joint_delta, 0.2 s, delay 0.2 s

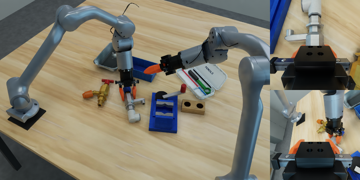R joints 31 112 -80 37 56 -24, 261 -21 218, -25 82 -51, 82 -10 -56, 48. L joints -36 135 -96 60 -27 110, 258 70 21, -39 -30 -87, -58 81 -1, 40. Camera -380 -279 863, 61 30 -74, 45 -89 0

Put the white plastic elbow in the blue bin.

R473677347557576520499 L499487480533500499460
